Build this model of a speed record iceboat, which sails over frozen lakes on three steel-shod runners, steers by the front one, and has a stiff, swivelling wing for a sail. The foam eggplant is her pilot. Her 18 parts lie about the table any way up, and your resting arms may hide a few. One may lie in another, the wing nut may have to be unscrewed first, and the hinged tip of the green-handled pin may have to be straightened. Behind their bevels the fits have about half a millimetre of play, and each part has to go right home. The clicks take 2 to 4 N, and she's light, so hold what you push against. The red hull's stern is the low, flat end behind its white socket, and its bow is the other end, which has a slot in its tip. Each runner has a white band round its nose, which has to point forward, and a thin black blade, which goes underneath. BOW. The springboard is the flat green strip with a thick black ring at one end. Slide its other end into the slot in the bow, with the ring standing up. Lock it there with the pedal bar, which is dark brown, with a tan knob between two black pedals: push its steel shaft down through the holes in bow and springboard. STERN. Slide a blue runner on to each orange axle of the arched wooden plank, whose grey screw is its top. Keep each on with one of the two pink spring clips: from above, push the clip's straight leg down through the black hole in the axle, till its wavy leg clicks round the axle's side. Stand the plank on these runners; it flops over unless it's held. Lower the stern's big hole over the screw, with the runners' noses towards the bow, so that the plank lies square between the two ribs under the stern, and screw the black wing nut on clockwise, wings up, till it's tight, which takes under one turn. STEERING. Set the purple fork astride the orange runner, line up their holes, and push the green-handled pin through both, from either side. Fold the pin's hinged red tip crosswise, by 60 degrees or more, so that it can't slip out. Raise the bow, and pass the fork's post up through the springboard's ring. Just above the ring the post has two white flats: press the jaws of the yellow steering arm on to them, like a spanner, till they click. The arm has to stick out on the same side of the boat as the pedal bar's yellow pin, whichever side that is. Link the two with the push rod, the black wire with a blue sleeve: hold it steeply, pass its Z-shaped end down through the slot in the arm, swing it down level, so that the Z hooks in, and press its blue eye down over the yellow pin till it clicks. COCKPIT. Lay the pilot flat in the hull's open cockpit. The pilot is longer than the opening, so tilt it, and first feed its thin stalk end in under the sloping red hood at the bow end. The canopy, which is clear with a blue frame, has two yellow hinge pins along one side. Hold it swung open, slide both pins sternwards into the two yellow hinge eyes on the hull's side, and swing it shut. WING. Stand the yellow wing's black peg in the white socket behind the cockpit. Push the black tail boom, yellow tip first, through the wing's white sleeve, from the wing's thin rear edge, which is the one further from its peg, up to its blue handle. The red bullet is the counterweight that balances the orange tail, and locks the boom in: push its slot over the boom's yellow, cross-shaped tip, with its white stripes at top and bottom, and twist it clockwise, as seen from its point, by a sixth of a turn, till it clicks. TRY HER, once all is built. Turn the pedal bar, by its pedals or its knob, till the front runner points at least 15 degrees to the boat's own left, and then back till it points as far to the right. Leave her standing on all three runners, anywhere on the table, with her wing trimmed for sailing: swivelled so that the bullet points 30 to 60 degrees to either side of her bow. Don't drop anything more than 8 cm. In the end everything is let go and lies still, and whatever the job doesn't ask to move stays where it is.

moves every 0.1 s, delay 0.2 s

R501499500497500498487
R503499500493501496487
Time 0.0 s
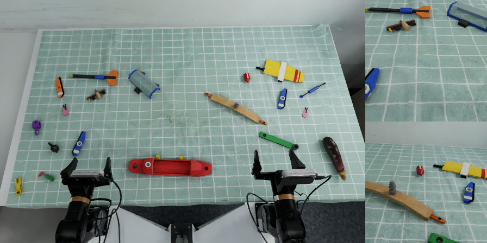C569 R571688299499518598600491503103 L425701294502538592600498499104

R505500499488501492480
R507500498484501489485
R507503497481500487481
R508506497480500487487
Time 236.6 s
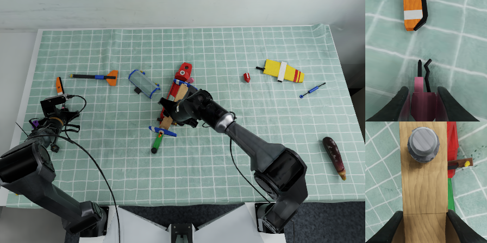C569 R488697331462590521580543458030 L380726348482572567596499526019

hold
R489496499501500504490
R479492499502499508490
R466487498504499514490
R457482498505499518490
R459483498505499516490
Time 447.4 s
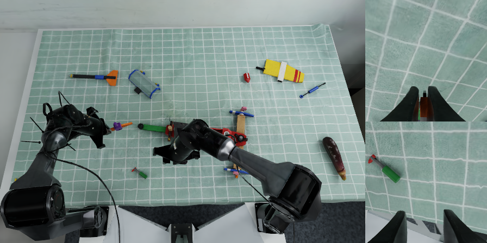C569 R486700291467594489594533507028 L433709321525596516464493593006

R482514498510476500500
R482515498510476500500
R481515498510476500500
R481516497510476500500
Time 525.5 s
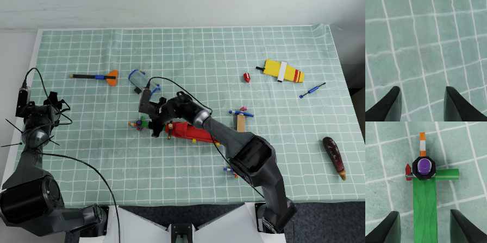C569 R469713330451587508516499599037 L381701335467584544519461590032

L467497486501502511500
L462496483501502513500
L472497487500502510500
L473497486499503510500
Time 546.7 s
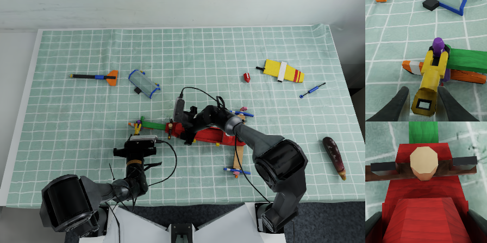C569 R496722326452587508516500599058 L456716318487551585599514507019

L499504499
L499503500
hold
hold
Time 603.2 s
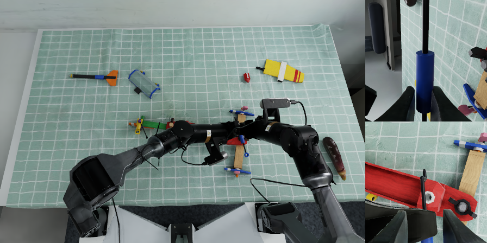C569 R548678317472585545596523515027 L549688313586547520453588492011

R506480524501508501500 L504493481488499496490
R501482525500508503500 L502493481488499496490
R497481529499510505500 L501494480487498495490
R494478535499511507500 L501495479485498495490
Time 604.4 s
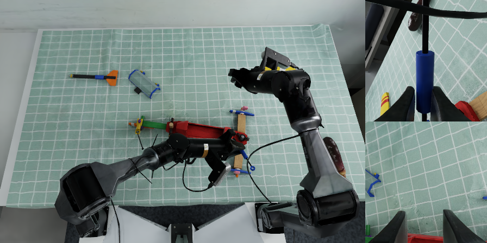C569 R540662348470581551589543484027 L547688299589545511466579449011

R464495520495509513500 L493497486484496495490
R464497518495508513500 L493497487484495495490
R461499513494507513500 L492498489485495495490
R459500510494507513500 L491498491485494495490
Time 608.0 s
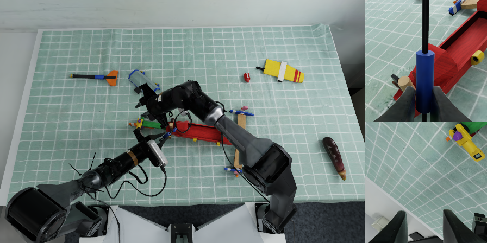C569 R465681330436575514545552427027 L483703315567540562556529422011

L479492512511496504490
L483492509510498504490
L484492509510499504490
L485493509510499504490
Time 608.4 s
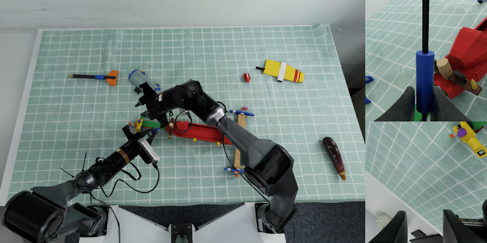C569 R465679330435575515545553428027 L474703320560538570559539429011

L489493507509500504490
L491494505508500503490
L494496503506500503490
L496499502505501502490
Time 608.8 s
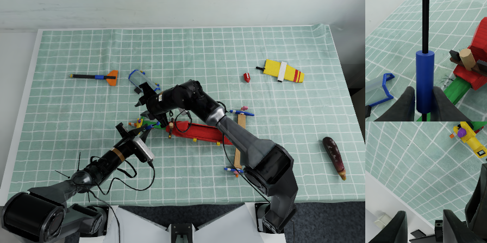C569 R465679330435575515545553428027 L468701323556535575558548434011

L497501502504501501490
L496503502503501500490
L497505501
L498504500
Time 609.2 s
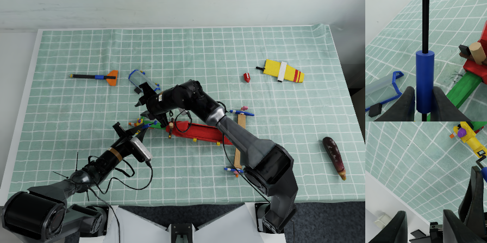C569 R465679330435575515545553428027 L466701324555533577558551437011

hold
hold
L503500500
L503500500
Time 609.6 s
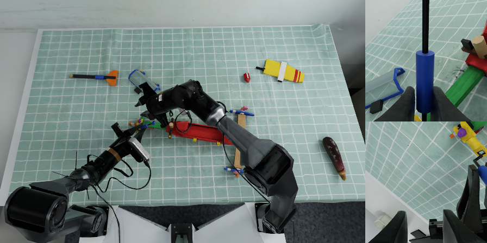C569 R465679330435575515545553428027 L465702324555533577558551437011

L502499500
hold
hold
hold
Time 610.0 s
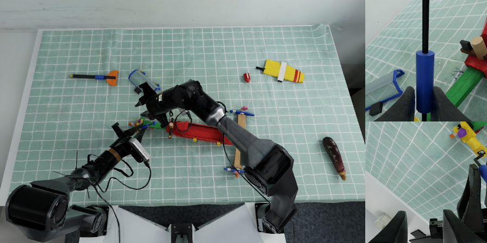C569 R465679330435575515545553428027 L465703324556532576557551436011

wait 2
L500501499500498500490
L501503497500495499490
L501503497500496499490
L499502499500497499490
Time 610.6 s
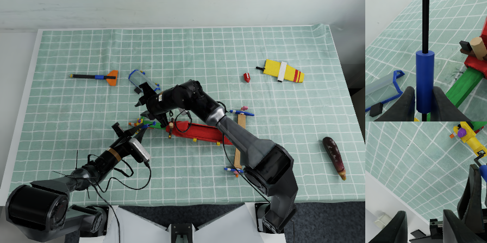C569 R465679330435575515545553428027 L466703323555532577558552437011

hold
hold
hold
hold
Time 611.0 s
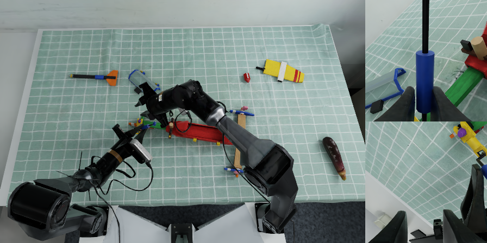C569 R465679330435575515545553428027 L466703323554531578560552439011

L500501499499500500507
L500501499
L498503500
L497504500
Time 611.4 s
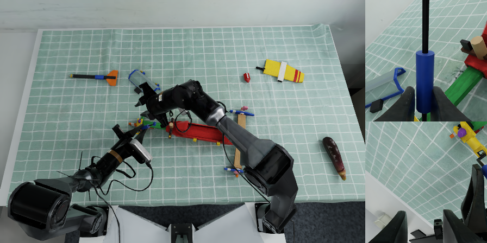C569 R465679330435575515545553428027 L466703323553531579560551439012

L496506500
L495506501
L496506501
L496506500
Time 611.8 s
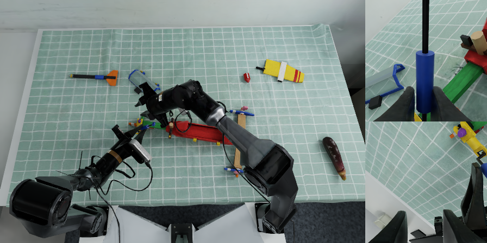C569 R465679330435575515545553428027 L464705323553532579561550439012

L497503500
hold
hold
hold
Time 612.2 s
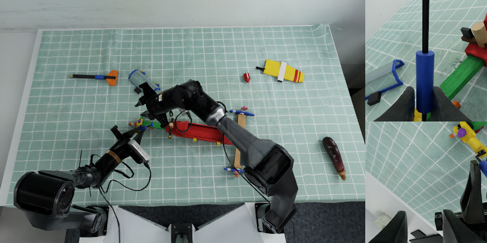C569 R465679330435575515545553428027 L463706324553532579561551439012

hold
L502502499501501505500
L504503499501501510500
L506505499502500514500
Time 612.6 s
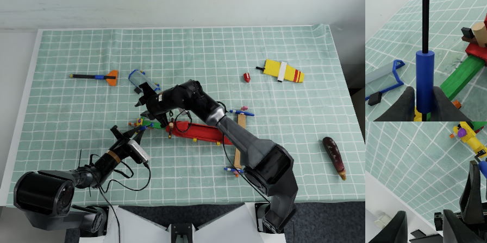C569 R465679330435575515545553428027 L463706323553532578560552438012

L505505500503499516500
L505503503504499517500
L504502503504499517500
L504502503504499517500
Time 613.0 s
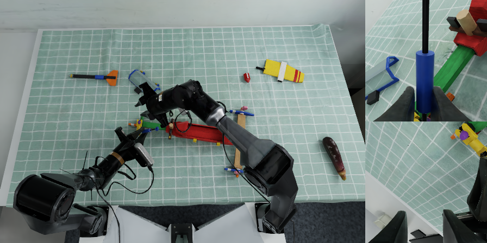C569 R465679330435575515545553428027 L465710322548540578548562438012

L505501503504498517500
L505501503504498517500
L505501503504498516500
L504500503504499515500
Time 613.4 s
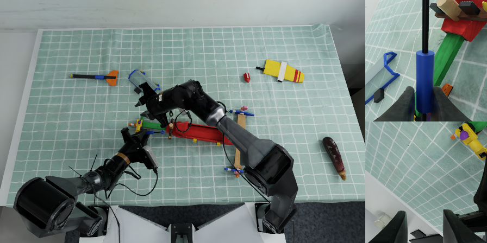C569 R465679330435575515545553428027 L467712321539547579533573441012

L504501503503499515500
L505503502503499516500
L505505501502499516500
L505506501502499515500
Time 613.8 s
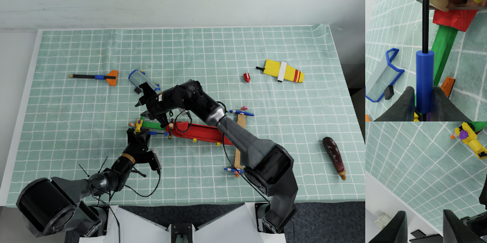C569 R465679330435575515545553428027 L467713322531549581521580444012

L505505501502499514500
L504503501501500509500
L503499502501500504500
L504497502
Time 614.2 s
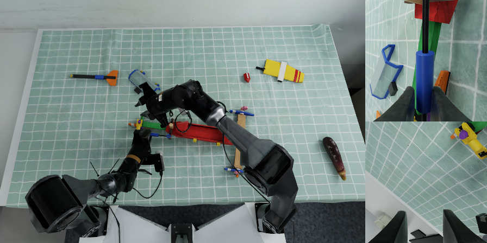C569 R465679330435575515545553428027 L467715322521552583504584446012

L505497502
L505497502
L505498501
L504498501
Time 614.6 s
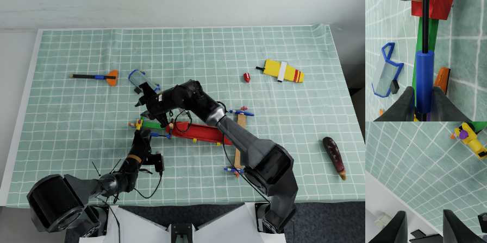C569 R465679330435575515545553428027 L467715322521552583503584446012

L502499500
hold
hold
hold
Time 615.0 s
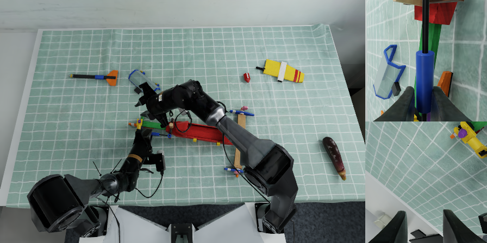C569 R465679330435575515545553428027 L468715322521551583504585447012

R506509498499497496500
R512517496499494493500
R518528493498492490500
R521536494497492488500
R521537495497492489500
R519533496497493490500
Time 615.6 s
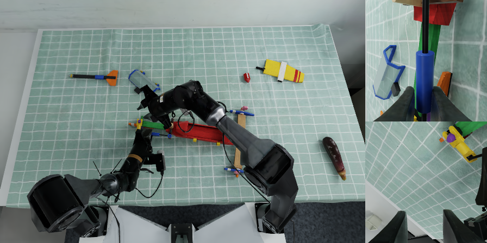C569 R468684328439579509553549431027 L468715322521552583504584447012

R515527498498495492500
R513523498498497493500
R512522498498497494500
R511521498498497494500
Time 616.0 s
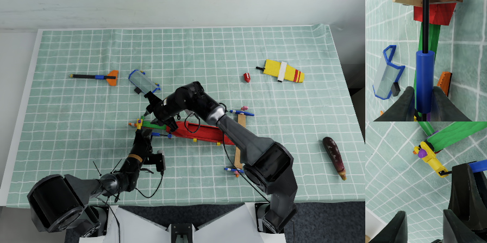C569 R471691326444583504560545434027 L468715322521552583504584447012

R511519499498498495500
R511518500498498495500
R511518500498498495500
R510518499498498495500
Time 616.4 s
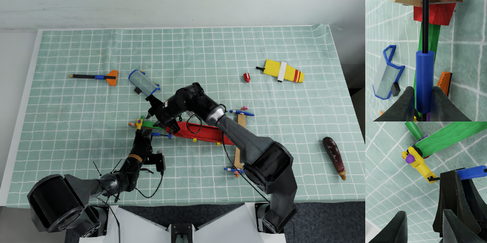C569 R473694325446584502563542435027 L468715322521552583504584447012

R509517499498499495500
R508514499499499496500
R508512500499499496500
R507510501499500497500
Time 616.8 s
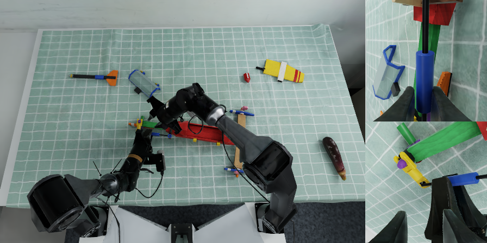C569 R474696325447585501565541436027 L468715322521552583504584447012

R506508501
R506508501
R506508502
R505507502
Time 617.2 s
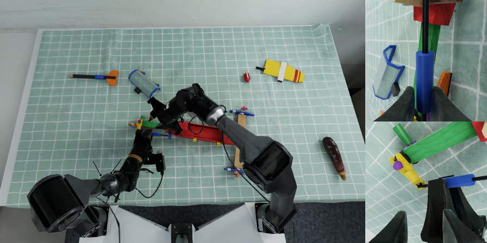C569 R474697324448585500565540436027 L468715322521552583504584447012

R503505501
R502504500
hold
hold
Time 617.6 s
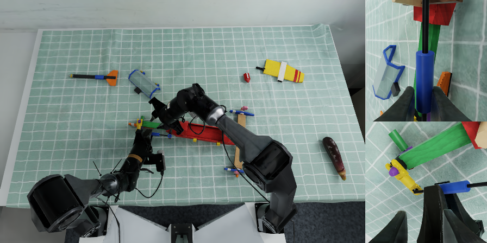C569 R476698325449586500566539436027 L468715322521552583504584447012

hold
hold
L500500500500499499500
L500500500501498499500
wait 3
